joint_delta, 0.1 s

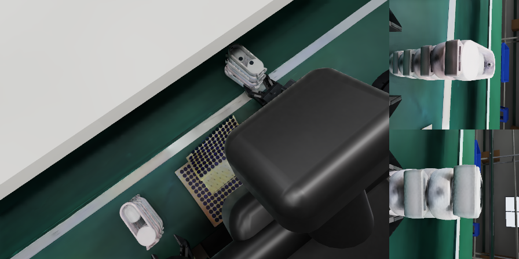R joints 37 -27 17 -87 -18 -32 -8, 280 -255 41, 95 16 -27, 17 -99 -1, 54. L joints 76 33 -16 -97 14 -49 29, 17 303 88, 88 8 -48, 8 -100 -1, 80. Camera 134 105 945, 14 -10 -99, -59 -80 0

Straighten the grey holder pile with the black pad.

R500500500499500501499460 L500500500500500500500501
